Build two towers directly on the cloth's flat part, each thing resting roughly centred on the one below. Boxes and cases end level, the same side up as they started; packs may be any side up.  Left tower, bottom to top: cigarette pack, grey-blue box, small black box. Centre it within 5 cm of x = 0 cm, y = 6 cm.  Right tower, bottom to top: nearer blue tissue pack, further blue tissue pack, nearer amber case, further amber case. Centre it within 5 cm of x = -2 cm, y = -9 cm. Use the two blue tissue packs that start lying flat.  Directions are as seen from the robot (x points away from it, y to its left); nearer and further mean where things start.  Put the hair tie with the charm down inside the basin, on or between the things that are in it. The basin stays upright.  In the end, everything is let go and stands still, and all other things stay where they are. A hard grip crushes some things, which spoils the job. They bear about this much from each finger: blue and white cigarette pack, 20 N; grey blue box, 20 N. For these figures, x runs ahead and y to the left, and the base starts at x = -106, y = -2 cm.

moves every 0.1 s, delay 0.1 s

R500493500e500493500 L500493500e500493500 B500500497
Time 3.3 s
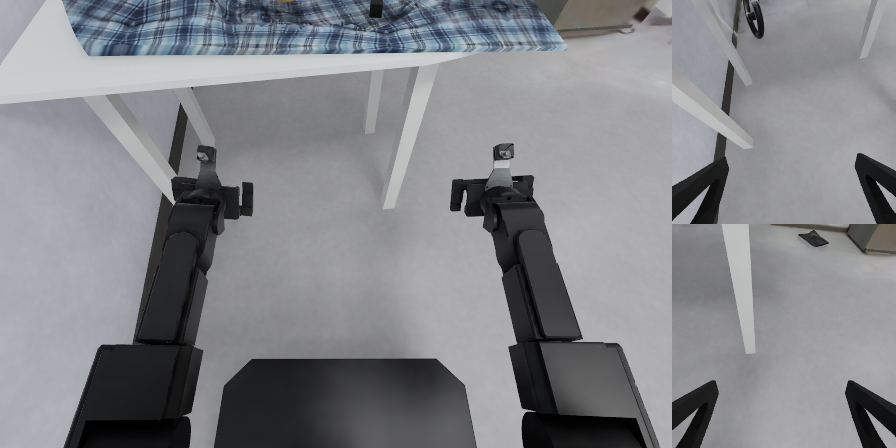C561 R578629351510553585599486498099e583607233 L439631347489554584599515503100e435608230

R500485500e500486500 L499486499e500486499
R500478500e500479500 L499479499e500479499
R500473500e500474500 L499474500e499473500
R500469500e500469500 L499469500e499469500
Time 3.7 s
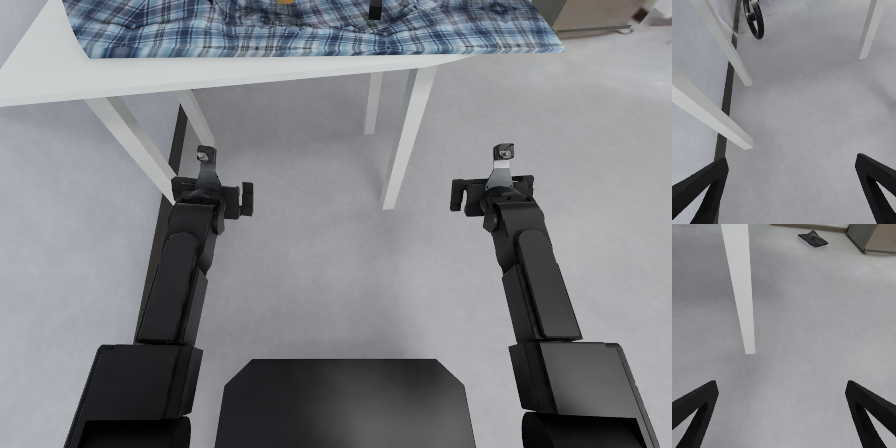C560 R582626349512553584599486495099e584604231 L443628349491554584599515501100e436605232

R500465500e500466500 L499466500e500465500
R500462500e500462500 L500462500e500462499
R499457501e500458500 L499458500e500458499
R499456502e499454500 L499457501e500454499
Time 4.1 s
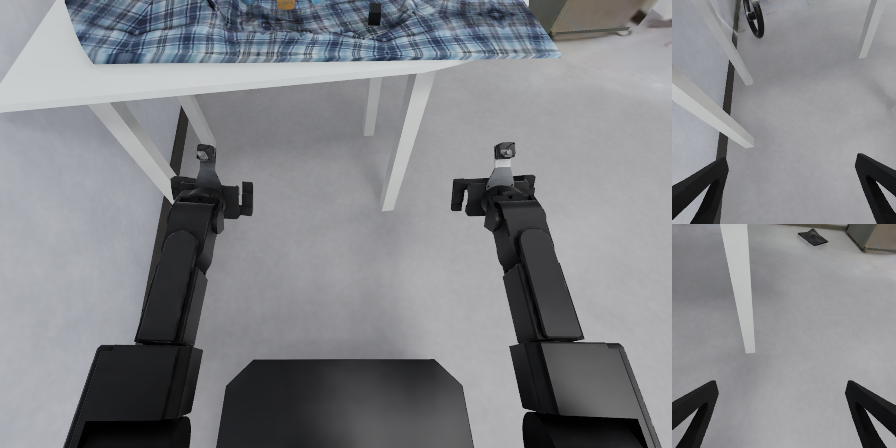C560 R577627349511554584599486496099e581606232 L439628348490555583599515502100e432606231

R498456502e497450500 L499457501e500450499
R498456502e496447500 L499457501e501446499
R498455503e495443500 L499456502e503442499
R499455503e494439500 L499455502e504439499
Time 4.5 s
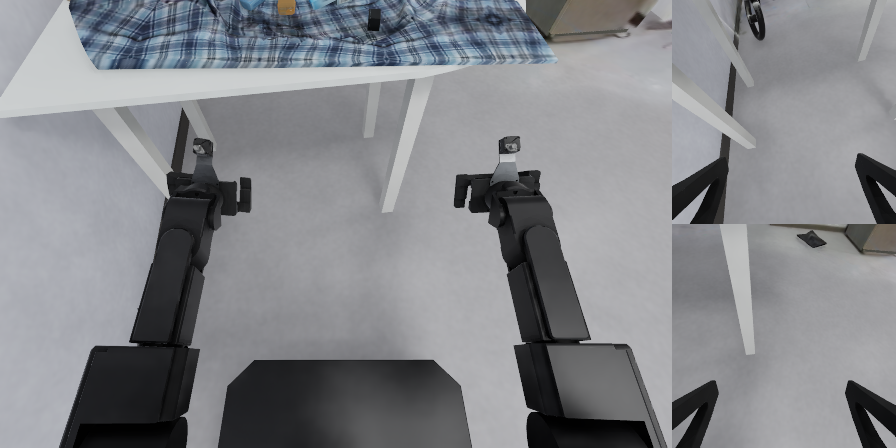C560 R580623347511554583599485496099e585605230 L442625345490555583599515502100e435606228

R499454504e493436499 L499455503e505435499
R499461503e492439499 L499461503e506438498
R498467503e491443498 L499469503e507442498
R497468502e490439497 L500468501e507438497
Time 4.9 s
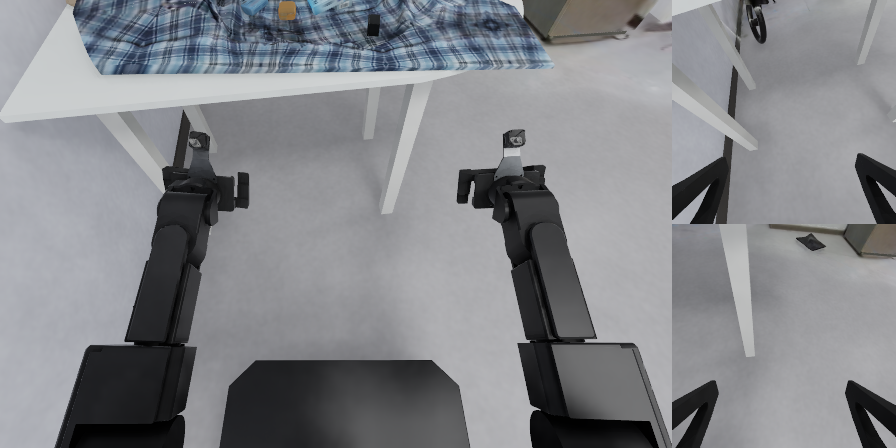C560 R577620351511554584599485496099e583605234 L438621349490555583599515502100e430606233

R498471501e490442498 L499472501e507441497
R498467502e490438498 L500468501e507437497
R498470502e490441498 L499471501e507440497
R498465502e490437497 L499467501e507436497
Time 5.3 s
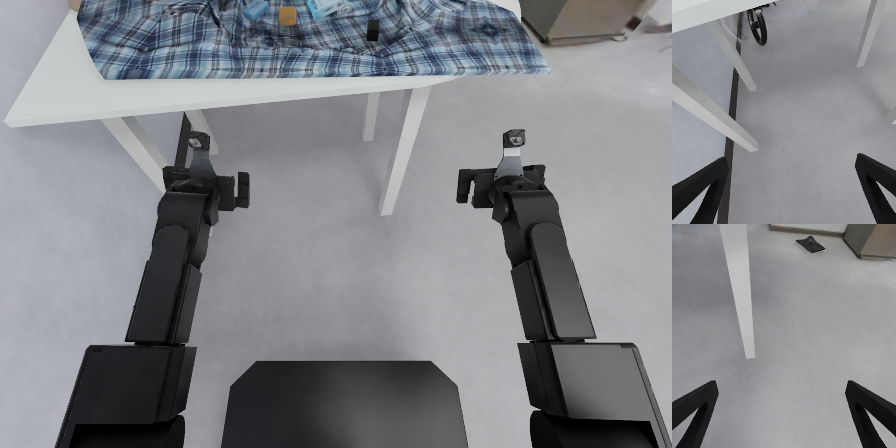C560 R577623354511553584599485497099e583608237 L438624352489555583599515503100e431609236

R498469502e490440497 L499470501e507439497
R498471502e490443497 L499472501e507442497
R498468502e490439497 L499468501e508438497
R499472501e490442497 L499472501e508441497
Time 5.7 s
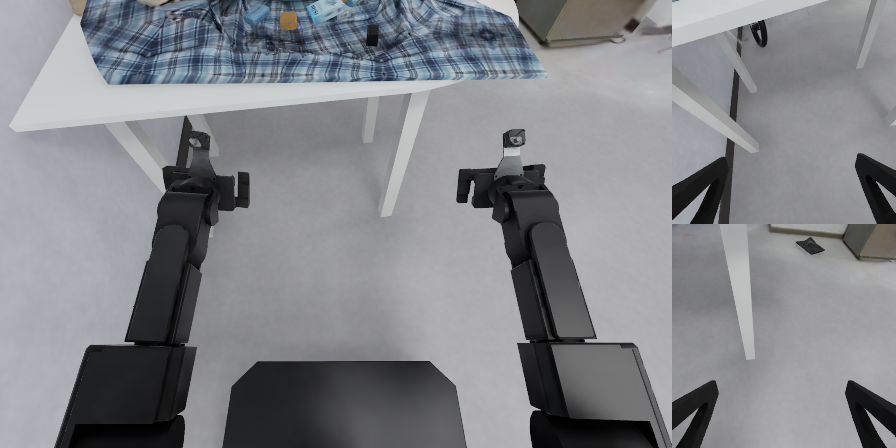C560 R579621353511553584599485496099e584606236 L440622351490554583599515502100e432607235

R498467502e490438497 L498468501e508437497
R499471501e490441497 L498471501e507440497
R498466502e490437498 L498467501e508436497
R499469502e490440498 L499470501e508439497
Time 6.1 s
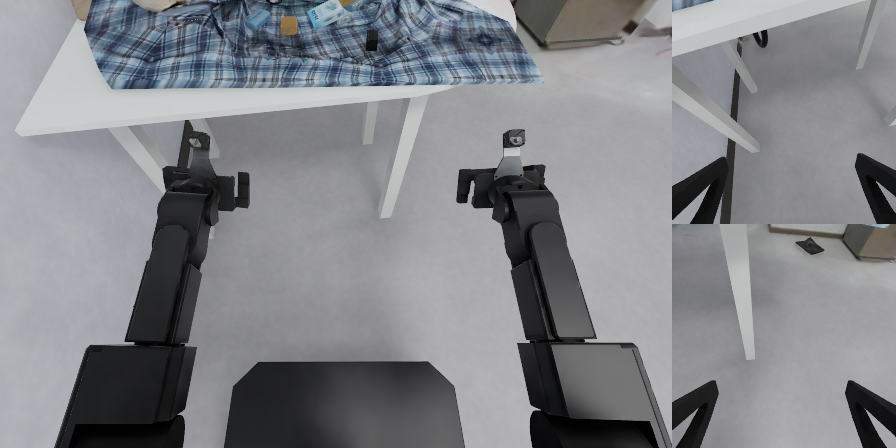C560 R577621349512554584599485495099e581606232 L438622348491555583599515501100e429607232

R498472502e490443497 L499472501e508442497
R499468502e490439497 L499469501e508438497
R499471501e490442498 L498472501e508441497
R499467502e490438497 L498468501e508437497
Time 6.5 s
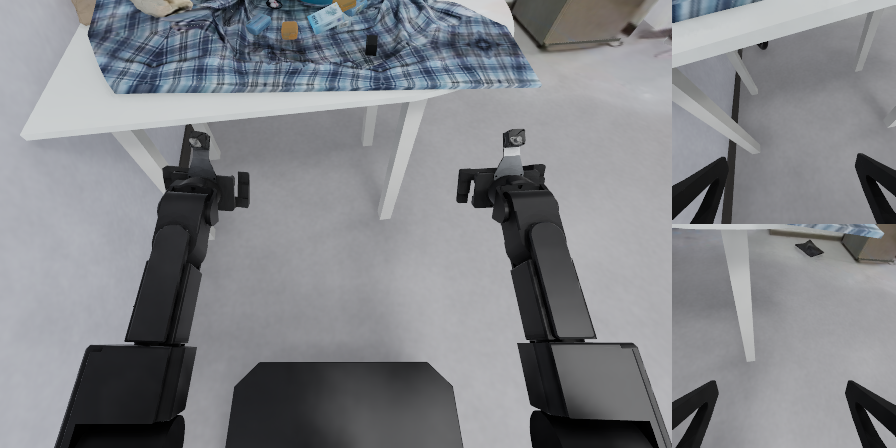C560 R576619350511553584599485496099e581604233 L438620349490554583599515502100e429605233

R499471501e490441497 L498471501e508440497
R499466502e490437498 L498467501e508436497
R499469502e490440498 L498470501e508439497
R498472502e490443497 L498472501e508442497
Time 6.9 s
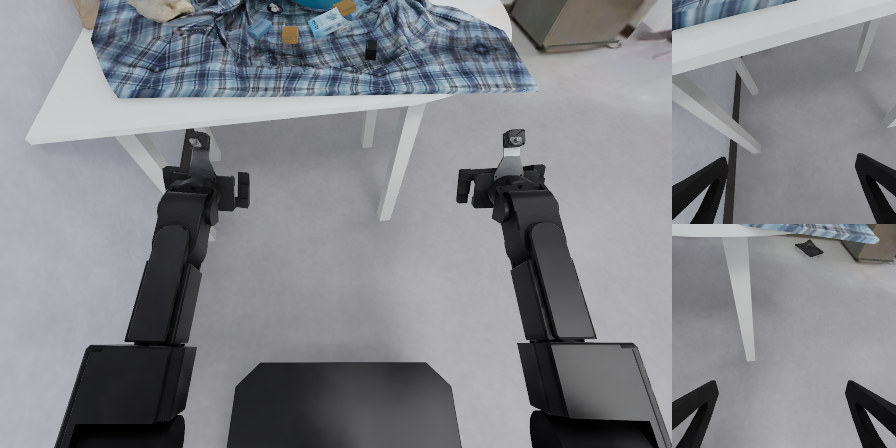C560 R578621352511554584599485497099e585606235 L440622349489555583599515503100e433606233

R499468502e490439497 L498468501e508438497
R499472501e490442498 L498472501e508441497
R499467502e490438497 L499468501e508437497
R499471501e490441498 L498471501e507440497
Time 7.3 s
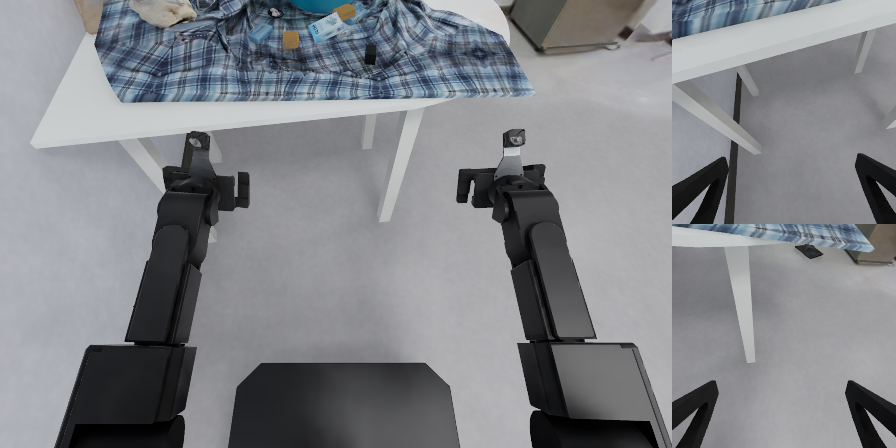C560 R579620348512553584599485496099e584605231 L441621347490554583599515501100e432606231

R499466502e490437497 L498467501e508436497
R499469502e490440498 L499470501e508439497
R498472502e490443497 L498473501e508442497
R499468502e490439497 L498469501e508438497
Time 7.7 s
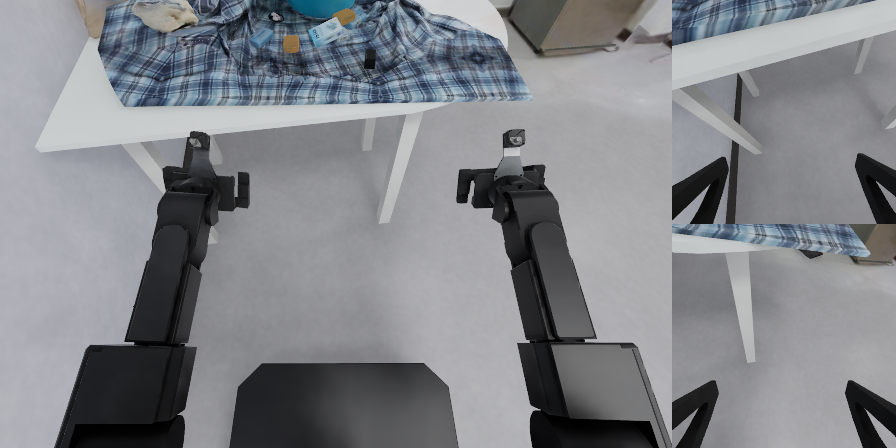C560 R581618351511553584599485496099e587603235 L442619350490554583599515502100e434604233

R499472501e490442498 L498472500e508441497
R499468502e490438497 L498468501e508437497
R499471501e490441498 L498471501e508440497
R499466502e490437497 L498467501e508436497
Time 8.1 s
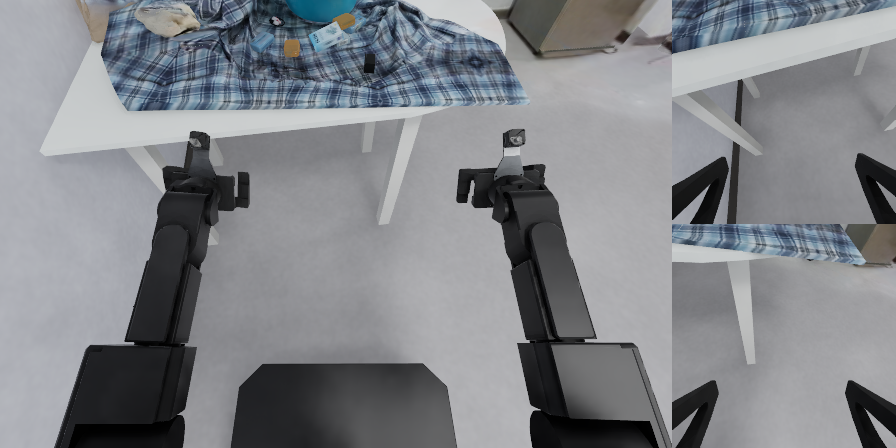C560 R578619350512553584599485495099e583604233 L439620350491554583599515501100e430605234

R499469502e490440497 L498470501e508439497
R499472502e490443497 L498473501e508442497
R499468502e490439497 L498469501e508438497
R499472501e490442498 L498472500e508441497
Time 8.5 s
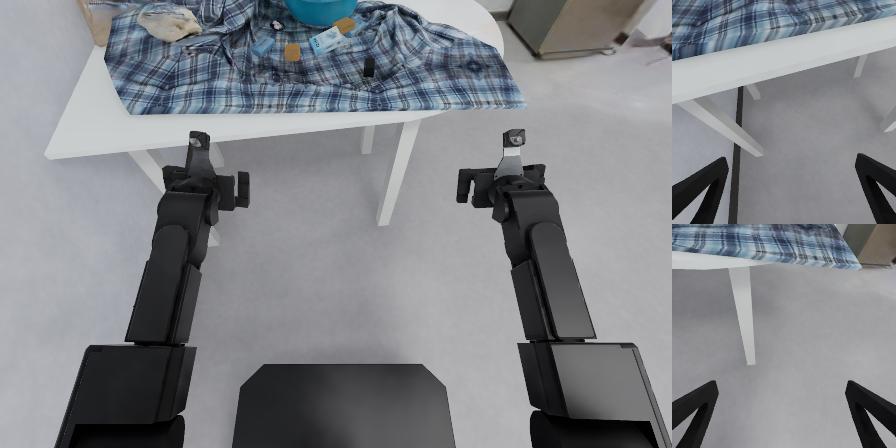C560 R578618353511553584599485496099e583603236 L439619352490554584599515502100e431604235

R499474502e490445497 L498475501e508444497
R499478501e490448497 L498479501e508447497
R499480501e490451497 L499482500e507450497
R500484500e491454497 L499484499e507453497
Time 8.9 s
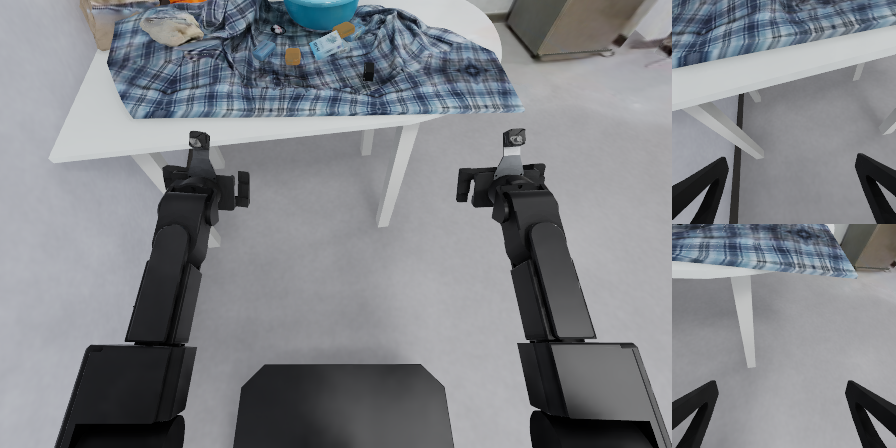C560 R575620351511552585599485496099e581605234 L437621350490553584599515502100e429606233

R500485499e492456498 L499485499e507456497
R499485500e492459498 L500484500e507459497
R499484500e492462498 L500484499e507462498
R499484500e493465498 L501483499e507465498
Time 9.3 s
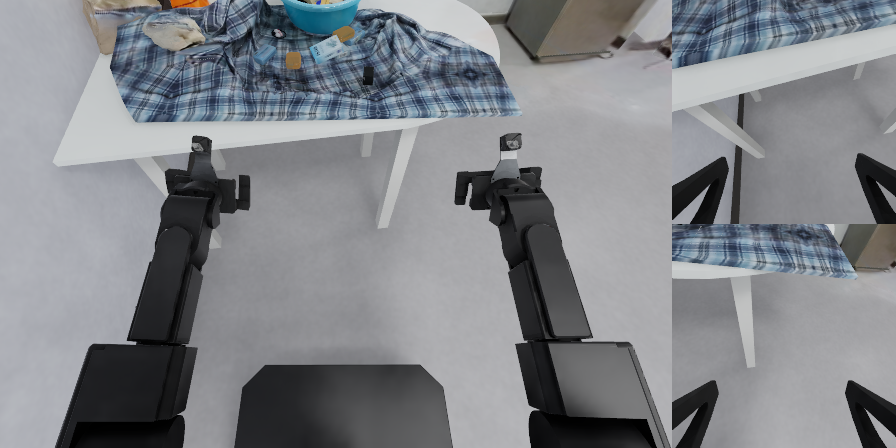C560 R578619351511552584599485496099e583602233 L440620350491554584599516501100e431602233

R501483499e495467498 L501484499e506467498
R502483499e496470498 L500485499e504470498
R502483500e497473499 L499486498e503473498
R500484500e497476499 L500485499e502475498
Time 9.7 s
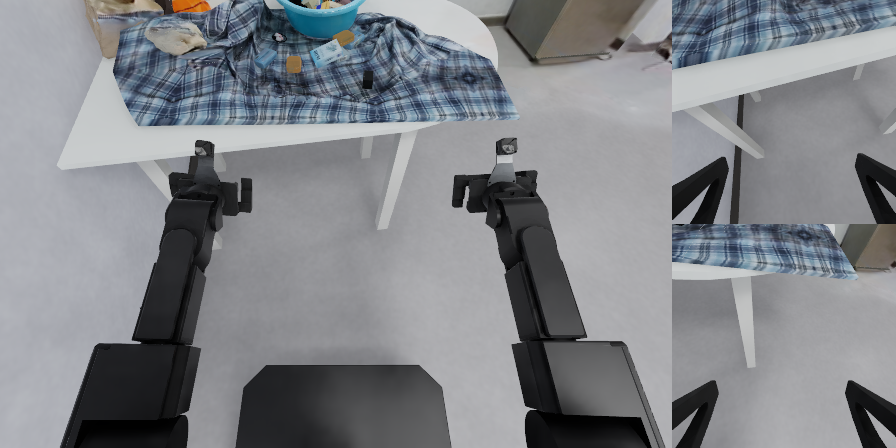C560 R578624351511552585599485496099e582605233 L440626350491553584599515501100e432605233

R500484500e498478499 L500484499e502478499
R500483500e499481500 L501483500e501481500
R500485500e500484500 L500485501e501484500
R500488500e500487500 L500488500e501487500
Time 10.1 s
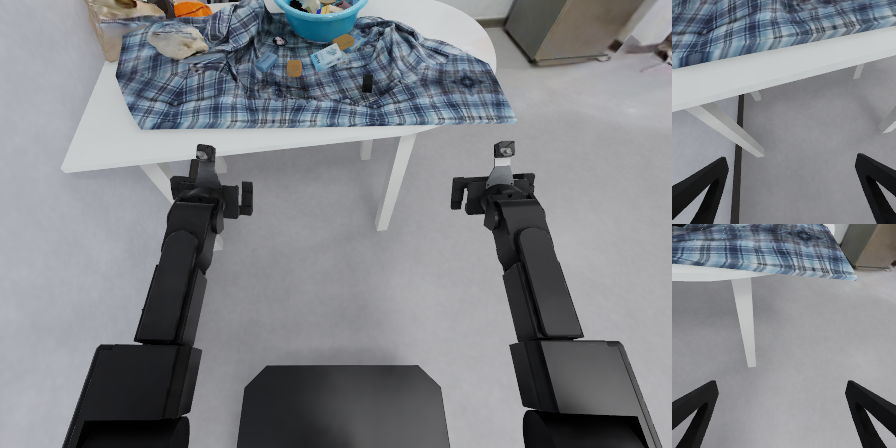C560 R577627349512553584599485496099e580606231 L439629348491554584599515501100e431607231

R500491500e500490500 L500491500e501490500
R500494500 L501494500
R499496501 L501496501
R500497501 L501498501
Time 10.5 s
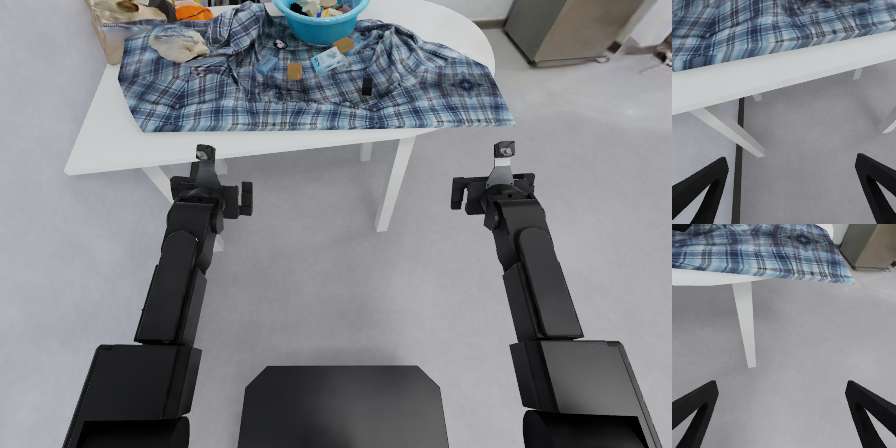C560 R578627350511553584599485496099e582606233 L440628349490554583599515502100e433606232

R499497501 L501498501
R500497501 L501498501
R500497500 L501497501
R500498500 L501498501
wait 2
R493495486498497501500 L505493486498502499500
R488490471496495502500 L510489472496504498500
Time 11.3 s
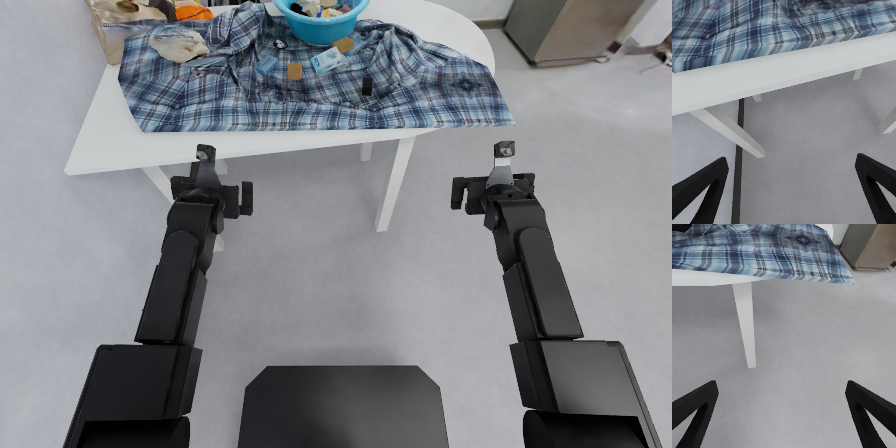C560 R578627350510553584599486497099e582606231 L440628348491555583599515501100e433606230

R482482455495492503500 L515480458496506496500
R481476449495491503500 L515474453496507496500
R481470449496491502500 L514467451497507497500
R480470449496490503500 L511467451497507497500
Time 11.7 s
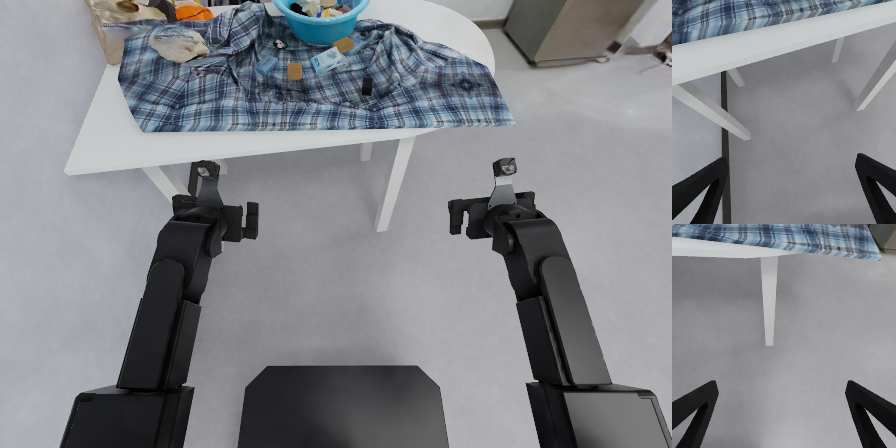C560 R570624332499563578599492509099e584605219 L448625331501564577599508492100e433606218

R481470449496490503500 L513468451497507497500
R483472449495491502500 L513469451496507497500
R485474457497493502500 L512472459497507497500
R488477466498494502500 L508475467499506499500
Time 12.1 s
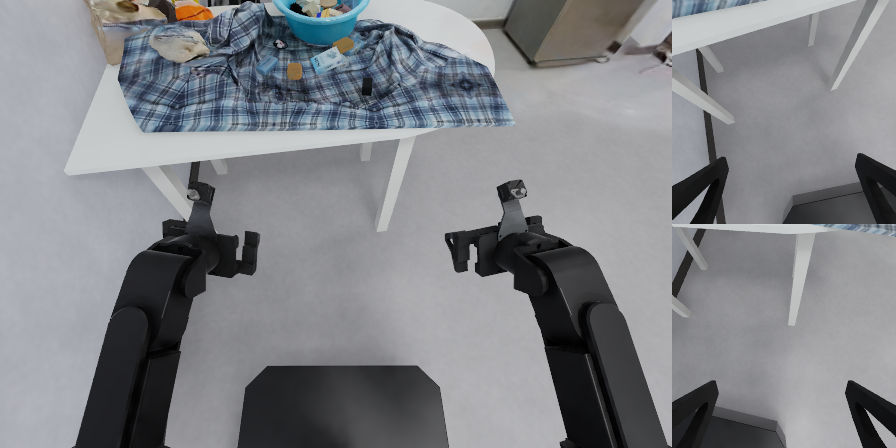C560 R562617312485570570598498522099e588602205 L455617311512570570598501483100e431604204

R494485481499496501500 L502484483500503500500
R501491495 L499491494
R503495500 L497495501
R502496500 L497495502
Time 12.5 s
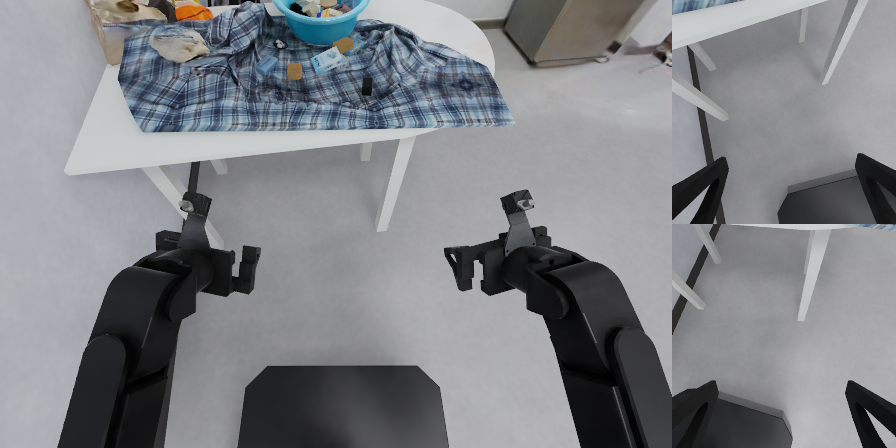C560 R559613305481571568596501527099e589600200 L456613304515571569598499479100e430602199

R502496500 L497495502
R502496500 L497495502
R502496500 L497496501
R501498500 L498496501
L500497501
L500498501
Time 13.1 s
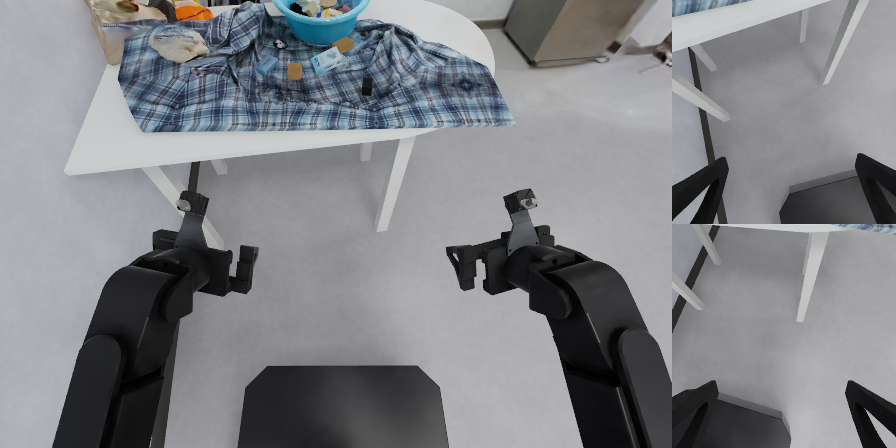C560 R559612305481571568596500527099e589600200 L456613304515571569598500479100e429602199

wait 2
B505500500
B510500501
B515500500
B518501500
B520501501
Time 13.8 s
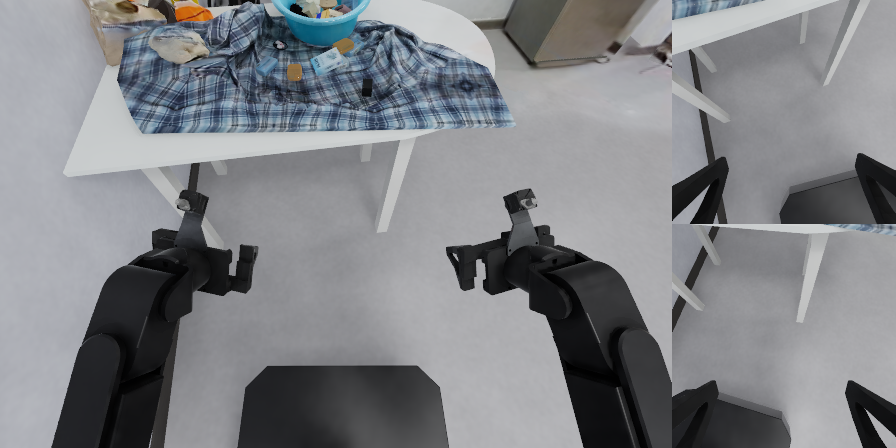C560 R559612306481571568596500527099e589600200 L456612305515571569598500479100e428602200

B520501501
B520501501
B521502500
B521502500
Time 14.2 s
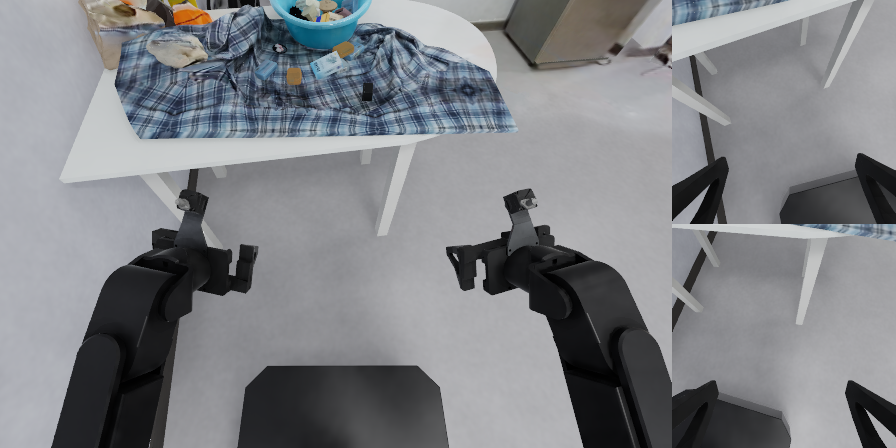C561 R563615306481571568596500527099e594603201 L459615304514571569598500480100e433605199

B521502501
B521502501
B520502501
B520502501
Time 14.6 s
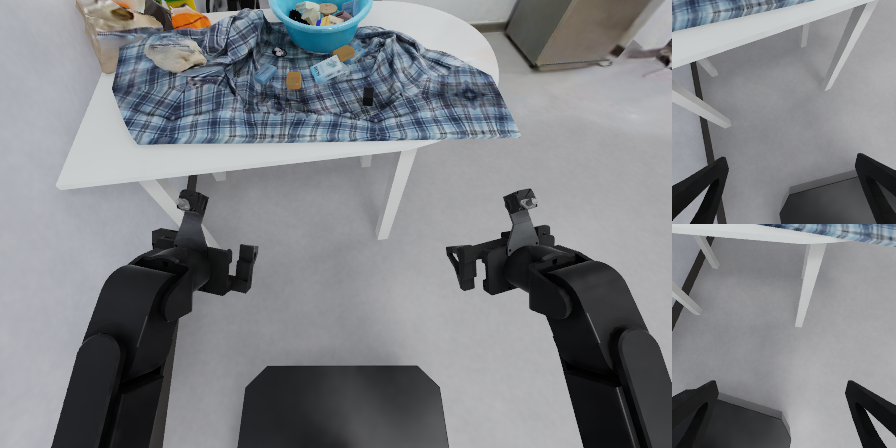C560 R558613303482571568597500526099e588601198 L455613303515571569598500479100e427603198

B520502500
B520503501
B521503501
B521503501
